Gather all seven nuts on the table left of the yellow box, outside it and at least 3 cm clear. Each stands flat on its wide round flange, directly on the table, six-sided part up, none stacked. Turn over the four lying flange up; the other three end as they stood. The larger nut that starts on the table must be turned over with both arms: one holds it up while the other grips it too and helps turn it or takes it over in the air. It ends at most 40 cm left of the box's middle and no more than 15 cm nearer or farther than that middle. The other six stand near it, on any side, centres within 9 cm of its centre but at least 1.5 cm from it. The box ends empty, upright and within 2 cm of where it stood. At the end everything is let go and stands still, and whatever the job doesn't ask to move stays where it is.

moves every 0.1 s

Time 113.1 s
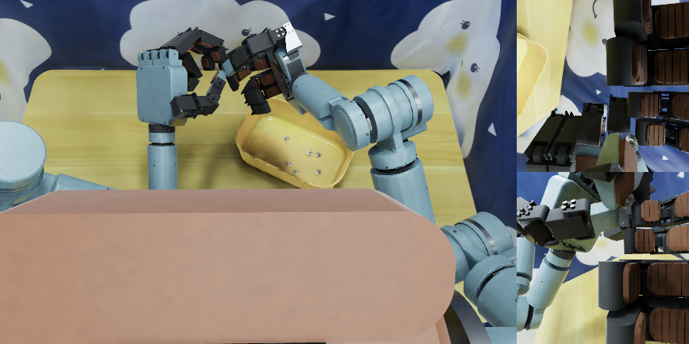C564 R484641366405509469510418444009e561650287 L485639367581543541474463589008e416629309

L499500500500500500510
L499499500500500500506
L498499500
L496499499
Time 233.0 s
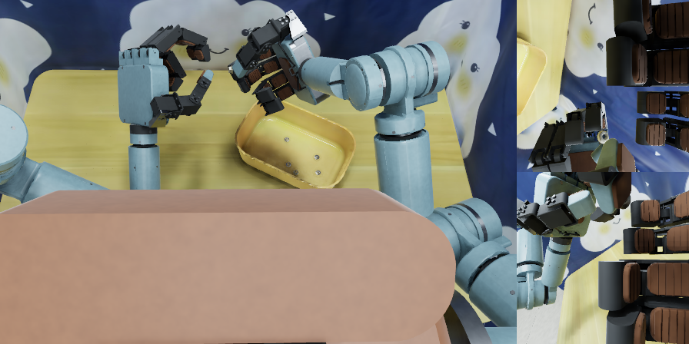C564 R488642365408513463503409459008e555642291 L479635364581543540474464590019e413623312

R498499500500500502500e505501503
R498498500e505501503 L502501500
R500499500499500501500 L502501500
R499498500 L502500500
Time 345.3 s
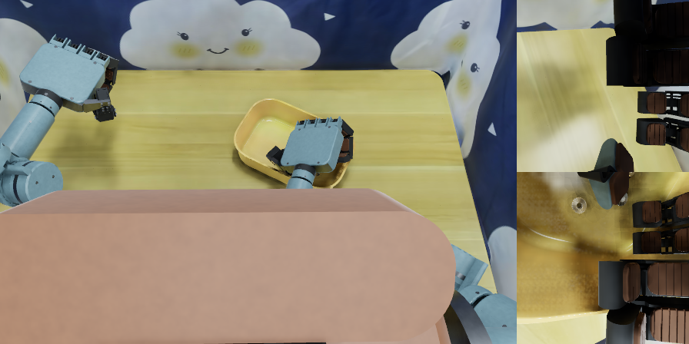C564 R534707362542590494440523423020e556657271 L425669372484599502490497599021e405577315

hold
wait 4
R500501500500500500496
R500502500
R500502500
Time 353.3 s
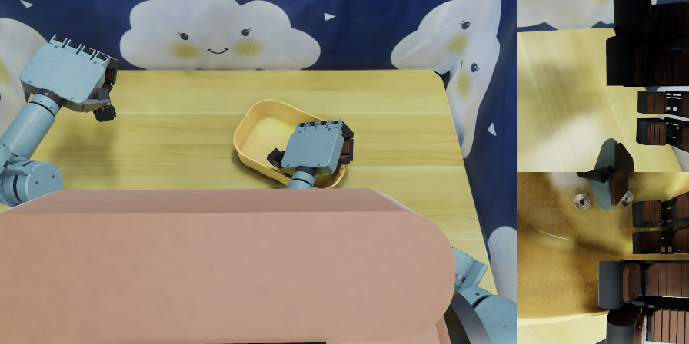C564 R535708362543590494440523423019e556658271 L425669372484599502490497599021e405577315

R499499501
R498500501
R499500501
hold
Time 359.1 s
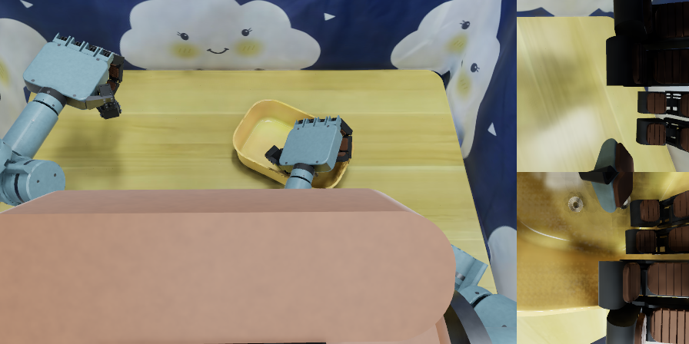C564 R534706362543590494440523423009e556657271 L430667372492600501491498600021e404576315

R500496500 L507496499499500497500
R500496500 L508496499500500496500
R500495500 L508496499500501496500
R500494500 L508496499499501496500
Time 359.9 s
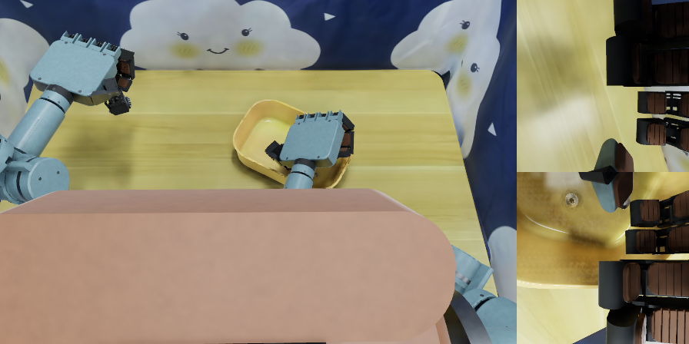C564 R534701362543590494440523423009e558659270 L437664371504600500492500600021e403575315

R500492500 L508496499500501496500
R500493500 L508496499499500496500
R500493500 L508496499499500497500
R500492500 L508496499500501496500
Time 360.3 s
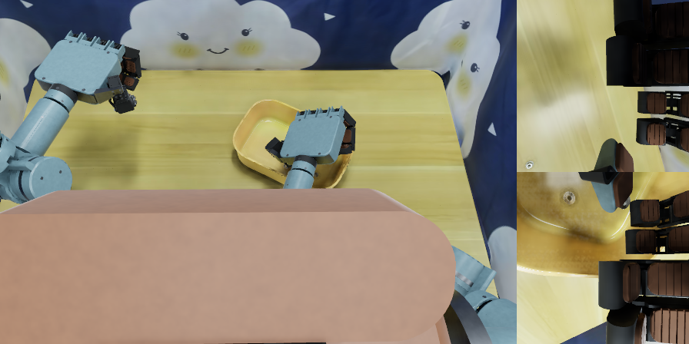C564 R534698362543590494440523423009e559659270 L440662370509600499493502600021e403575315

R500491500 L508496499500501496500
R500492500 L507497500499500496500
R500491500e505501504 L507496500499500496500
R500491500500501501500e505501505 L507496499500500497500e504499499
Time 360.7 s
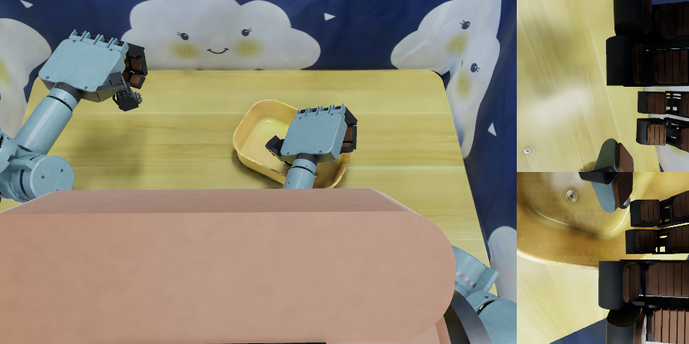C564 R534695361543590493440522423009e560660270 L443660370515599498493503600021e402575315

R500490501 L507497499500501497500
R500490500 L508497499499501497500
R500494499500500501500 L505497499
R499494499500501503500 L505497499500500497500
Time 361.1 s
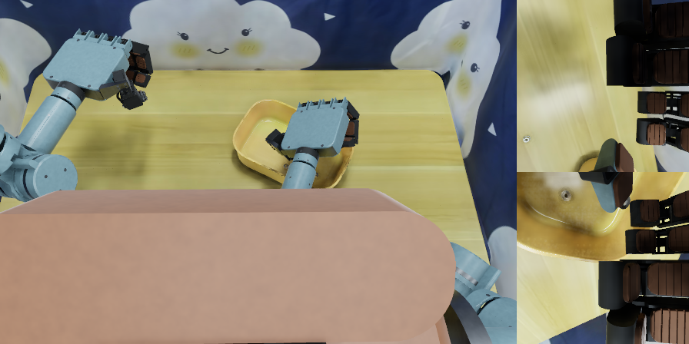C564 R533690362541591493439522424009e561660271 L447659370520598498494504600021e403575315

R500492498500503504500 L507497499500500496500
R500491497500503504500 L507497499500500497500
R499491498500502504500 L507497500500501497500
R499493498500502503500 L505498500499501497500
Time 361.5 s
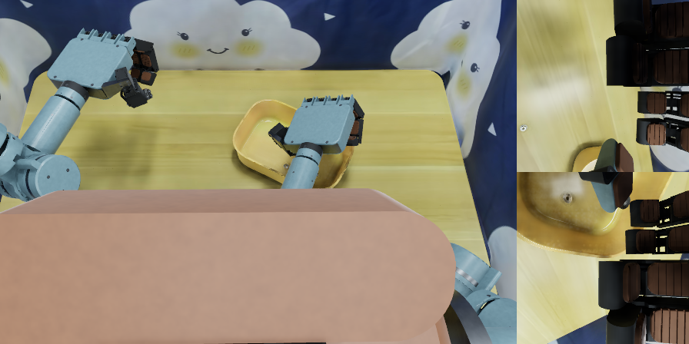C564 R534687361536593492435519426009e560660271 L449657370525597498495504600021e403575315

R499493498500503504500 L505498499499500497500
R499492497499503505500 L507497499500500497500
R499491496499503506500 L507496499500500497500
R498491496500504506500e500498505 L508496499499501496500
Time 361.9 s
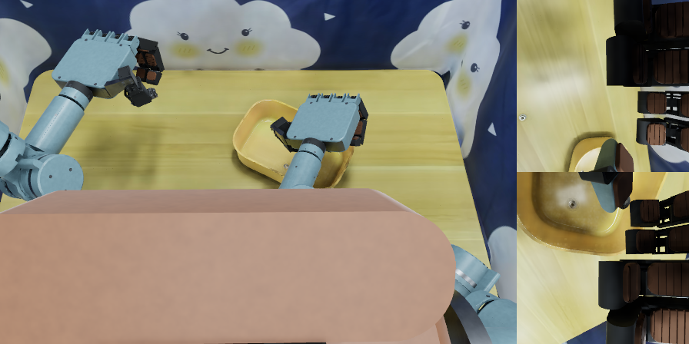C564 R534684359528595488430511429009e559659270 L453656369530595496496505600021e402576315

R499494498500502503500e501498507 L505498500
R499493499500502503500 L504498500500500498500
R499492497500504506500 L507497499500500496500
R498492497500504506500 L508497499500500496500
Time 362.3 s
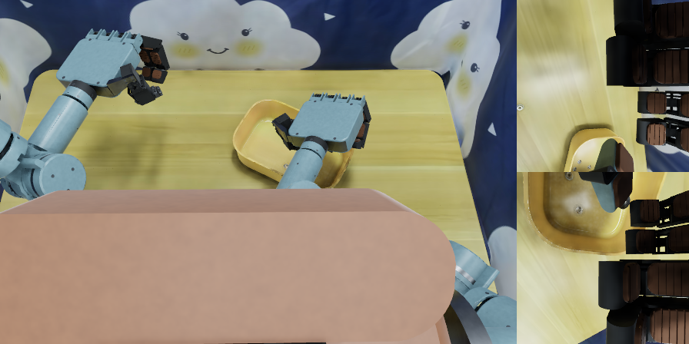C564 R533681358520597487426506433009e558658271 L455655369535594496497506600021e402576316

R499492497500503506500 L508497499499500497500
R499494498500502504500 L505497499
R499494498499502503500 L505497499500501497500
R499492497499503505500e501497507 L507497499500501496500
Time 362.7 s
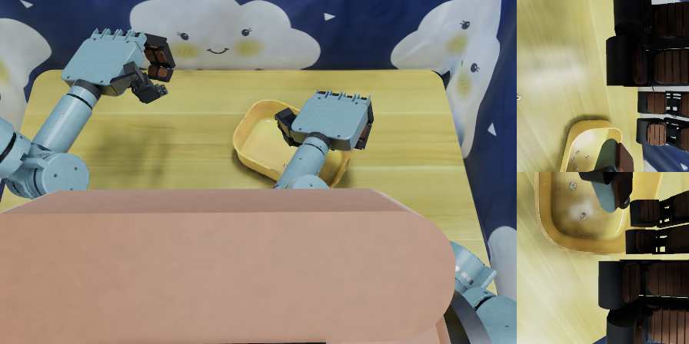C564 R532679356513598485423500436009e557657272 L458653368539592495498507600021e402577316

R498491497500504507500e501497508 L507497499499500497500
R499491498500503506500 L508496499499500496500
R499492497500503505500 L508496499500501496500
R498492497500504506500 L508497499500501496500
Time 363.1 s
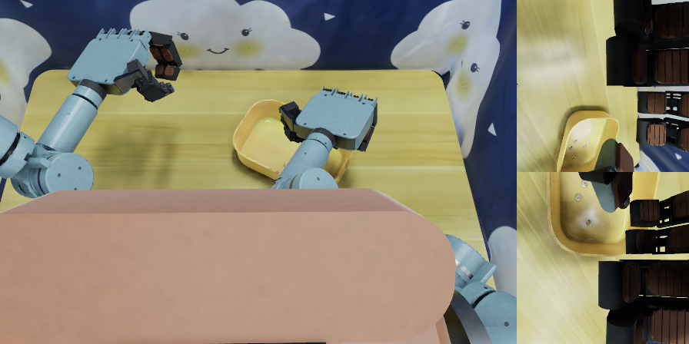C564 R532675355503599484420493440009e556656274 L462652368544589494499507600021e402578316

R498491497500503506500 L508497499499500496500
R498491498500503506500e501497508 L507497499499500497500
R498492498499503506500e501496510 L508496499500501496500
R499491499500503505500 L508496499500501496500
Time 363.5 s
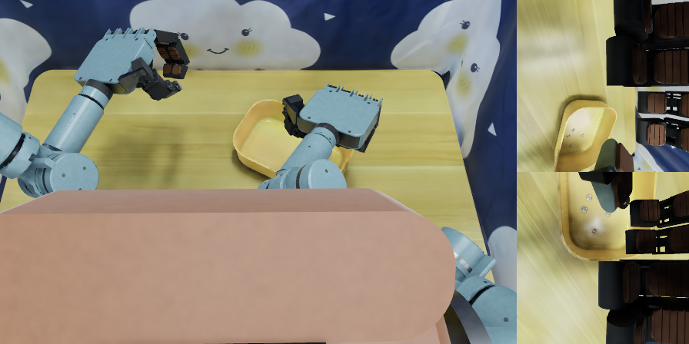C564 R531672354493598483419485444009e555654276 L465650367550587493500508600021e402579316

R499492498500503505500 L508497499499500496500
R498493497499503505500 L508496499499500496500
R498493498499503506500 L508496499500500497500
R498493498500503506500e503497509 L508497499500501496500
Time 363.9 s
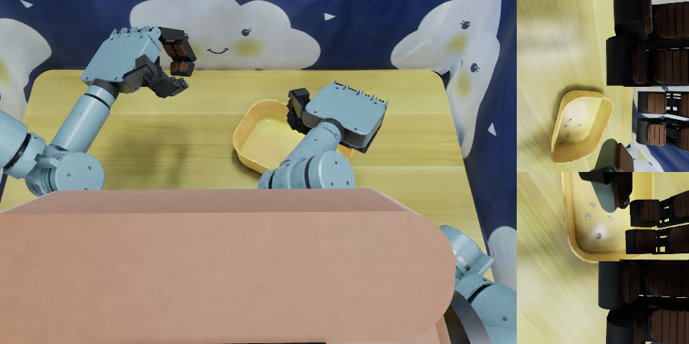C564 R530669353485597483417478448009e554653276 L468648367554584492501508600021e402580317

R499493498500503506500e504497511 L508497499499501496500
R499492499500502505500 L507497499499500497500
R499493499500502505500 L508496499500500496500
R498493499499503505500 L508496499500501496500
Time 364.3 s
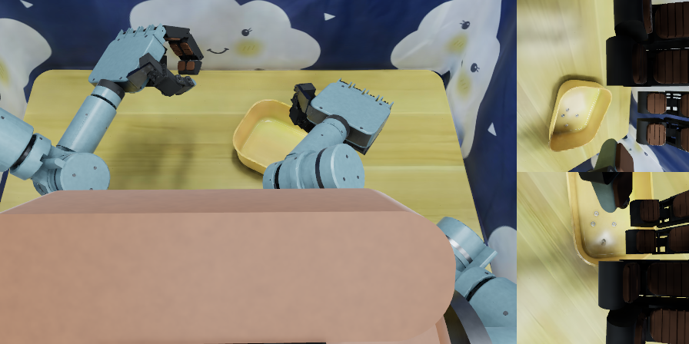C564 R530666352475595483418470452009e554651280 L472647367560580491502509600021e403582317

R498493499499503506500 L508497499499501496500
R498493498499502506500e504496511 L508497499499500496500
R499494498499503505500e505495513 L508497499500500497500
R499492500500503505500 L508497499500501496500
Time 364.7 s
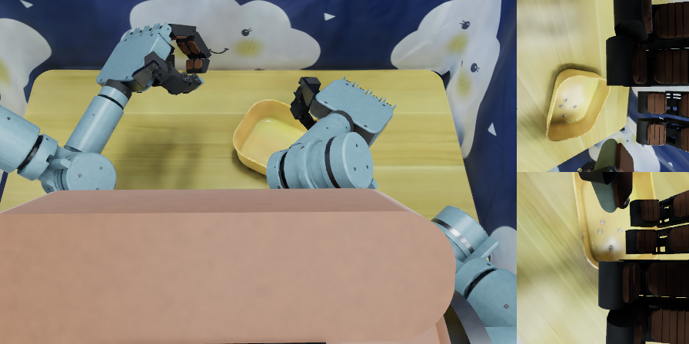C564 R528663351466592482419462456009e554649283 L476645367564576490504510599021e403583317

R498493500500502506500 L508497498499501496500
R498494499499502506500 L508497499499500497500
R498494499499503506500 L508496499499500496500
R497492499499503507500e501494509 L508496499500501496500
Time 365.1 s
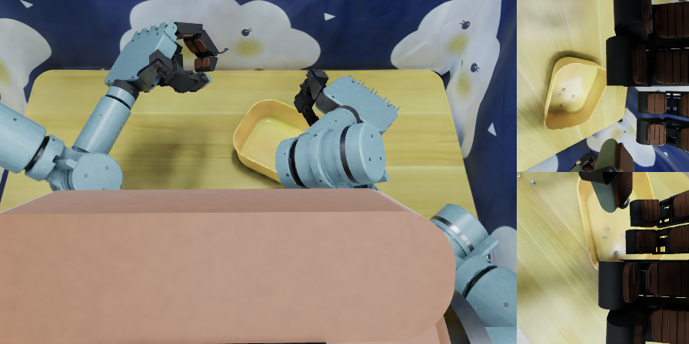C564 R528661351458589483420455460009e553648284 L479644366568572489505510599021e404584318

R498492499499503507500e502494510 L508497499500501496500e508501499
R499492501499503506500 L508497499499500496500e509500499
R497493500499503507500 L508497499500500497500
R497492500499504508500 L508496499500501496500
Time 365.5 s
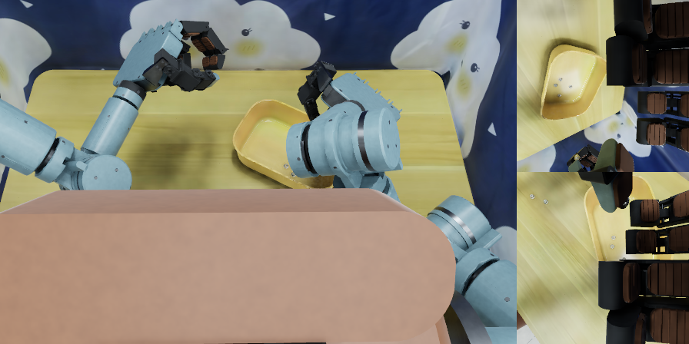C564 R527657351446583484425444465009e553645287 L483642366573567488506510599021e407586317

R497492499498504508500 L508497498499501496500
R496492500498503508500 L508497499499500497500
R497493501498503507500 L508497499499500497500
R497493500498503507500 L508496499500501496500
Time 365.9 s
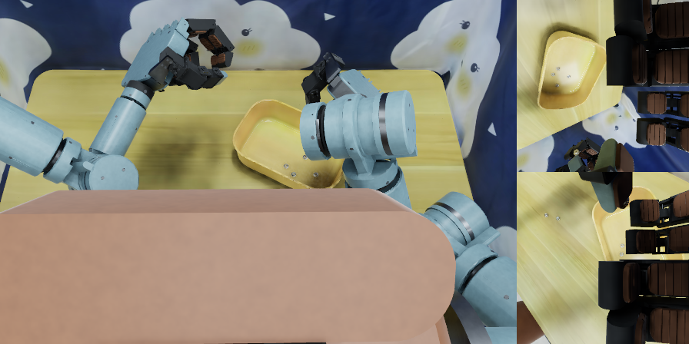C564 R525654351437576484429436470009e551643288 L486640366576564487507511599021e408587318

R496493500498503508500e501495506 L508497499500501496500e510500498
R497494501499503508500e501495506 L508497498499500496500e511499498
R497493501499503507500 L509497498500500497500
R497494501498504508500 L509497499500501497500
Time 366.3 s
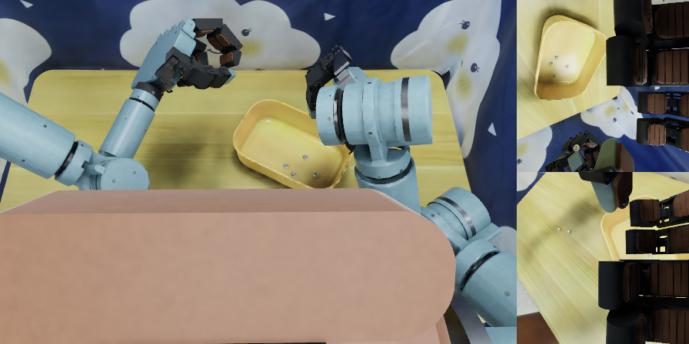C564 R523651351427567486437426476009e551640290 L490638365580558486509511599021e411588317

R496494502498503508500 L508497499499501496500
R497494502497503507500 L507496499499500496500
R497494502497503508500 L508497499500500497500
R496494502498503508500 L509497499500501496500
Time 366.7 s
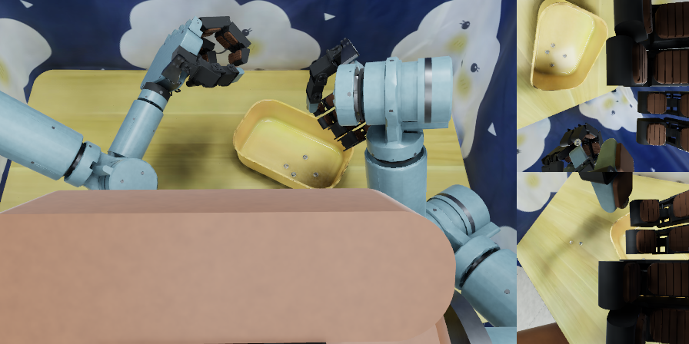C564 R522649352419558487445419482009e550638291 L493637365583554485510511599021e412590317

R496494502498503507500 L508497498499501496500
R496494502498503507500 L507497499499500497500
R497495502497503508500 L508497499499500496500
R497495502497503508500 L509497498500501496500
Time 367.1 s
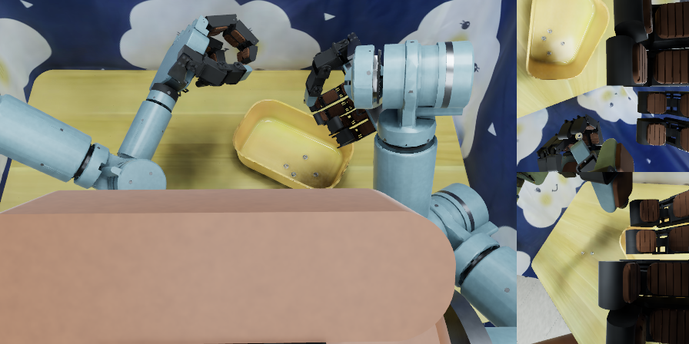C564 R520646353412546489455411489009e549635292 L497635364586548484512511599021e414592317

R496495503497503508500 L509497498500501497500e509501498
R496495503497503507500 L508497499499500497500e509500498
R496495503498503507500 L508497498500500497500
R496495503498503508500 L509498498
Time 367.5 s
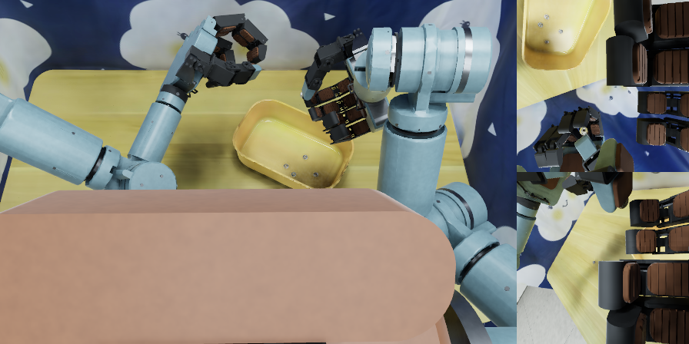C564 R518644354407535492465406495009e548633293 L501634364588544484513511599021e417593316

R496495503497503507500 L509499498499501498500
R496496503497503507500 L508498498499501497500
R498498502498502504500 L505499499
R499498501498501503500 L504500499
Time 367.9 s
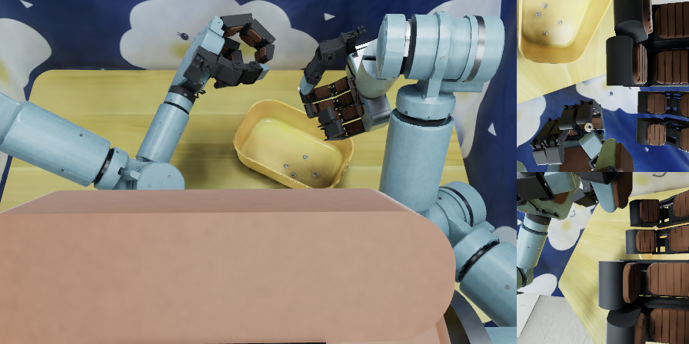C564 R517643355404527495473404500009e548631293 L504633363589541483514511598021e419595316

R498496502498502505500 L506500498
R497496503498503505500 L506500498500500499500
R497497502498502505500e505499505 L505500498
R498498502498501504500e506500506 L505500499
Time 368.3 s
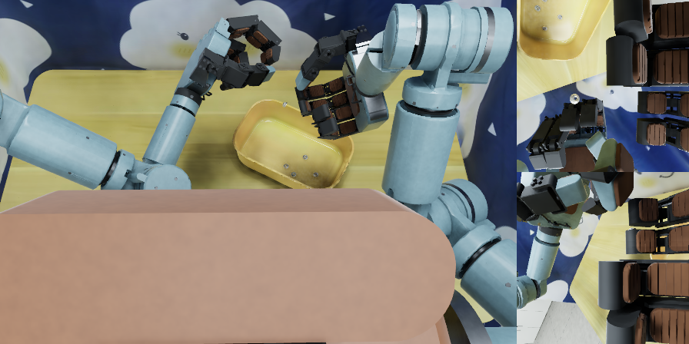C564 R515641356402519497481402504008e548630295 L506633362590540483514511598021e420595315

R500498503499502503500 L505499499500500499500
R499498501499501503500 L503499499
R499499501499501502500 L503500499
R499499501500501502500 L504501498
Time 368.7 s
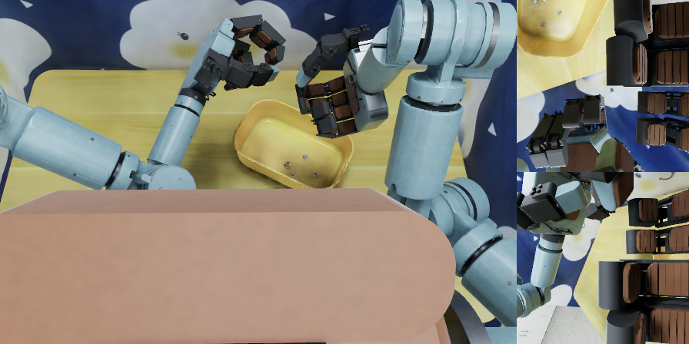C564 R515641356401515499485401506008e549630295 L508633362590540483514511598021e421596315

R499498501500500502500 L503501498
R500499501499501502500 L502500499
R500499501 L503500499
R499499501499501501500e505500504 L503500499
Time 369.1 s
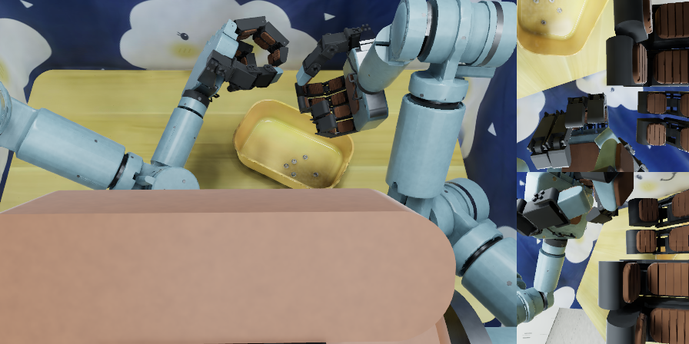C564 R514640357401512500488401507008e549630296 L509633362590540483514511598021e422597315

Re505501504 L502500499
R501499501500500501500 L502501499
L502501499
R500499501499501502500 L502500499
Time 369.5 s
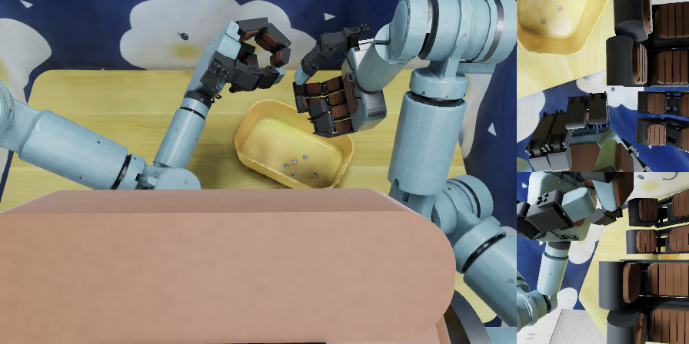C564 R514640357401511500489401508008e550629296 L510633361590540483514511598021e423597315

L502500500
R499499500 L503500500
R499499501500501501500 L503500499
R500499501499501502500 L502500499
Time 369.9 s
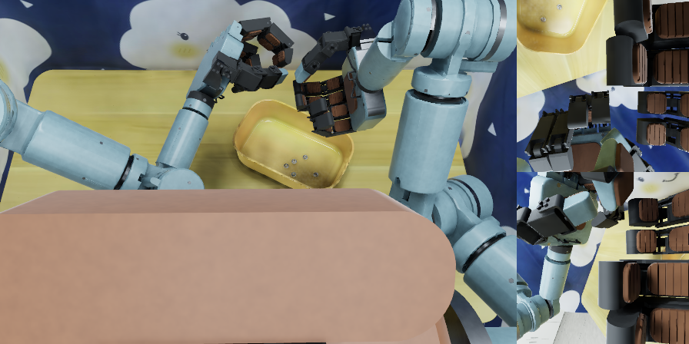C564 R514640357400509502491401509008e550629297 L511633361590540483514511598021e424597314

L501500499
hold
hold
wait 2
R502502498501498499528 L494501502
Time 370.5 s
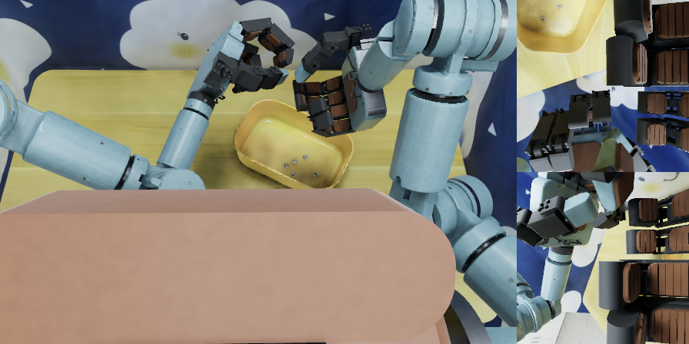C564 R513639357400508501492401509016e550629297 L511633361590540482514511598021e423597314

R505503497501497498528 L489502503500500502500
R506504497500498498512 L487502504
R506504497500498497500 L487501504501500502500
R506504497500497497500 L486501504501499503500
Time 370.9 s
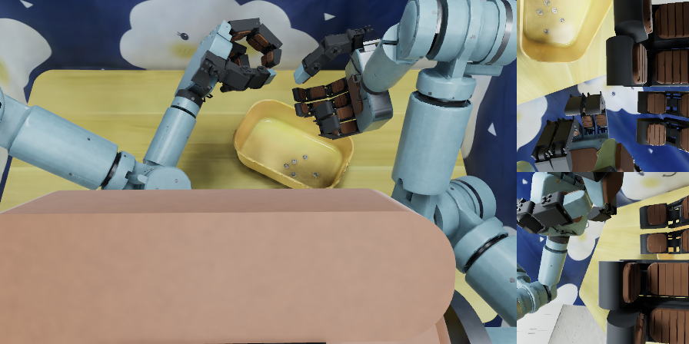C564 R516641356401512497488401508034e551630297 L505634362589543483514511598021e420595315

R506503497500497498500 L487501504
R506503497500498498500 L487501504500500502500
R505503497501498498500 L489501503
R502504498501497497510 L490502502501499504500
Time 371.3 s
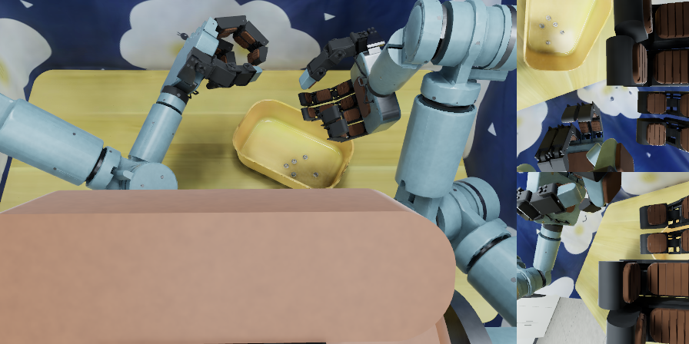C564 R518642355401515493484401507034e553632297 L501635363588545483513511598021e417593316

R501505498500496497510 L488505502501499506500
R501505498500496497505 L488505502501500505500
R500505498501496496500 L488505502501499505500
R500505497501496496500 L487505502500499506500
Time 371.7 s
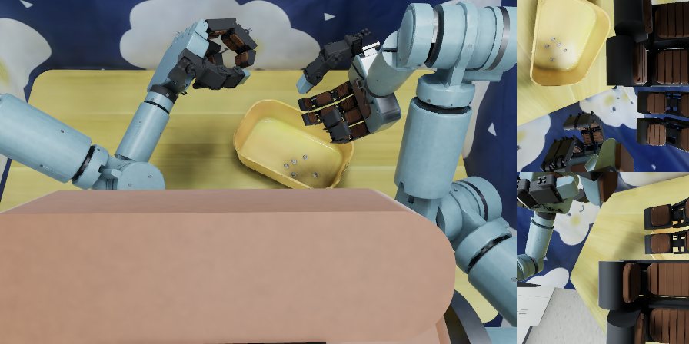C564 R518644353403520487479402505043e553632297 L496637364584552485511511599021e415590317

R500505498500496496500 L487505502500500506500
R500503499500497498500 L491502502501499503500
R500503498500497498511 L491503501501499503500
R500505497500496496511 L489505501501500506500
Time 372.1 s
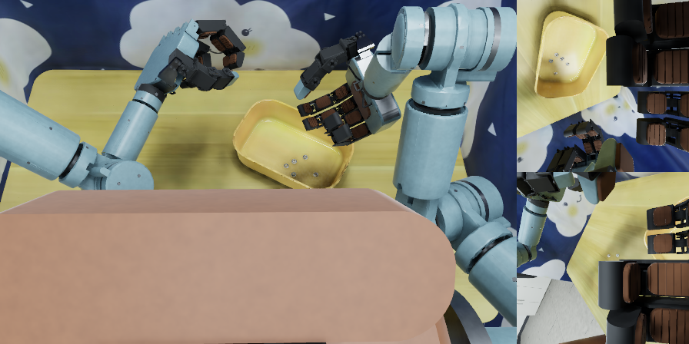C564 R518646352405526481473404503050e553633297 L490639364579559486509511599021e413587317

R500505498501495496505 L488505502501499506500
R501505498501495496500e496501496 L488505502501499505500
R501505498500496496500e495500496 L488505502500499506500
R499505497500496497500 L488505502500499506500
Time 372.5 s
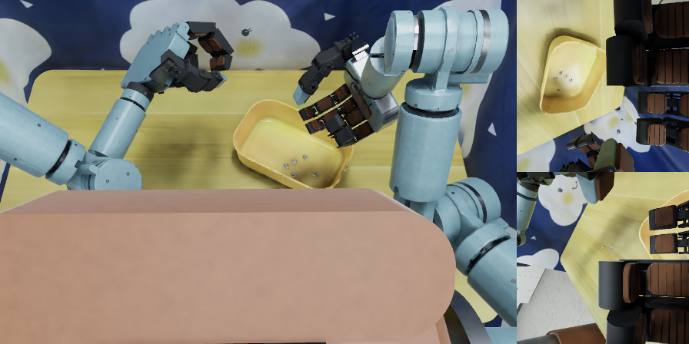C564 R519648352408531476468405500052e553633296 L486641365574566488507511599021e412584316

R500503498501497498500 L492503501501500503500
R500503499500498498511 L492503501501500503500
R500505498500496496511 L489505502501499505500
R500505497501495496505 L488505502501499506500
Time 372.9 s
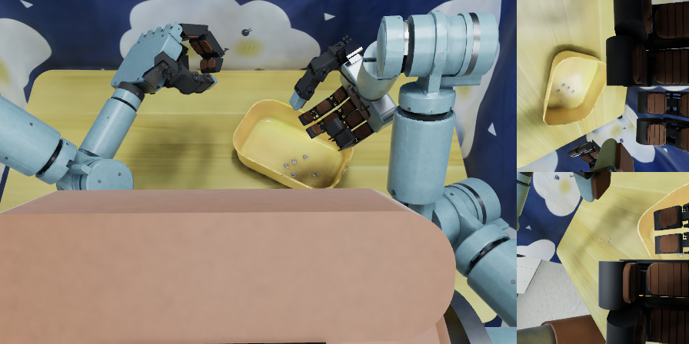C564 R518650350412536470463407497062e553634296 L481644366569572489505510599021e410582316

R500505498501496497500 L488505501500500506500
R500505498500496496500 L487505502501499506500
R500505497500496496500 L487505502501499506500
R500503499500497498500 L493503501500500503500e494499501
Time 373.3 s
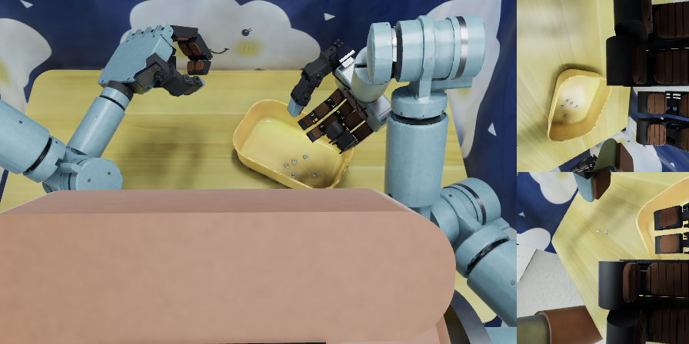C564 R518652349416541465458409494062e553635296 L476646366562578490503510599021e409580316

R500503499500497498511 L493503501501500503500e495500501
R500504498501496496511 L489505502501499505500
R500505497501496496505 L488506502500499506500
R500505497500496496500 L488505502500499505500
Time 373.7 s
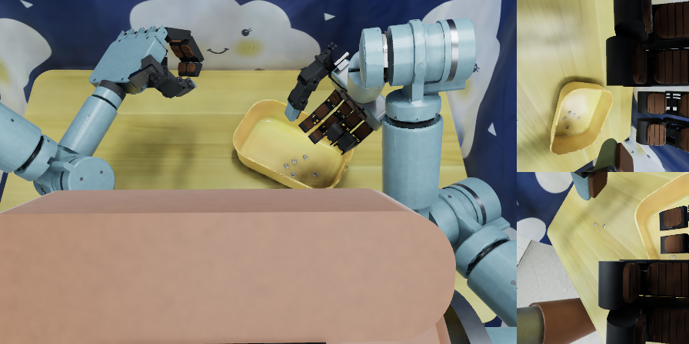C564 R518654348420546460454412491071e553635295 L471648367557582491502509600021e408579316

R500505497500495496500 L487505502501499505500
R500505498501495497500 L487505501501499506500
R500504499501498498500 L493503501501500504500
R501504498500498497511 L493503501501500503500
